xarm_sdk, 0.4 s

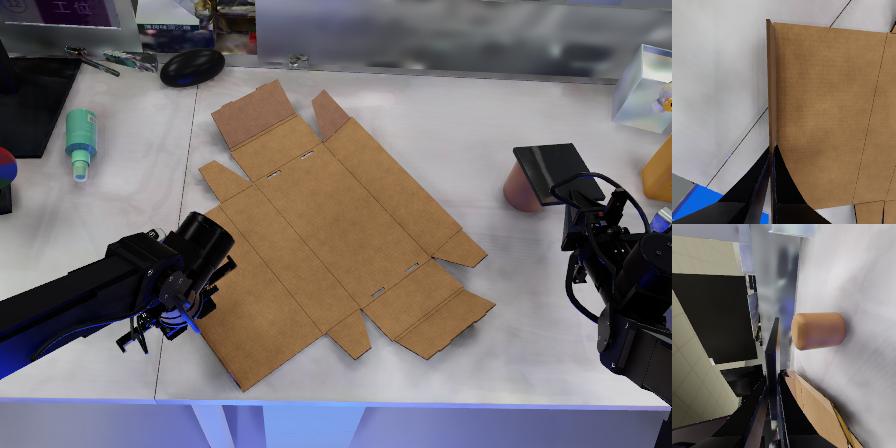R 491 -351 149, 96 18 -21, -20 -4 -98, 9. L 327 163 33, 26 6 -96, 66 -74 13, 2. Camera -4 -1 857, 51 -3 -86, 6 -100 7
right.set_servo_cartesian([491.0, -350.8, 149.0, -102.0, -0.1, -79.2])
right.set_gripper_position(84)
left.set_servo_cartesian([326.7, 163.2, 32.9, 172.4, -13.2, 43.6])
left.set_gripper_position(24)

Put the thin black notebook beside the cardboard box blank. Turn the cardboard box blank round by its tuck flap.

right.set_servo_cartesian([491.0, -350.8, 149.0, -101.9, -0.1, -79.3])
right.set_gripper_position(0)
left.set_servo_cartesian([382.4, 198.4, 45.3, 176.3, -18.9, 23.1])
left.set_gripper_position(0)
